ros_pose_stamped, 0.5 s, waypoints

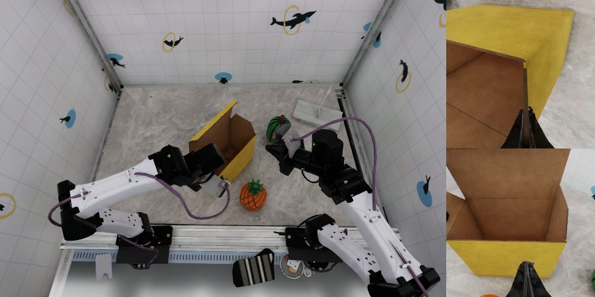R 214 -128 291, 55 73 -39, 79 -61 -2, 0. L 170 76 225, 46 -14 -88, -70 55 -46, 2. Camera -165 -14 946, 50 4 -87, 2 -100 -3
right_pose: {position: {x: 0.2136, y: -0.1276, z: 0.2912}, orientation: {x: -0.750, y: -0.365, z: -0.492, w: 0.250}}
right_gripper: {position: 0.0000}
left_pose: {position: {x: 0.1703, y: 0.0762, z: 0.2248}, orientation: {x: -0.444, y: 0.861, z: -0.172, w: 0.181}}
left_gripper: {position: 0.0024}

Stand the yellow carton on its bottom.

right_pose: {position: {x: 0.2244, y: -0.1200, z: 0.2952}, orientation: {x: -0.749, y: -0.356, z: -0.503, w: 0.244}}
left_pose: {position: {x: 0.1703, y: 0.0732, z: 0.2255}, orientation: {x: -0.442, y: 0.861, z: -0.177, w: 0.179}}
left_gripper: {position: 0.0000}
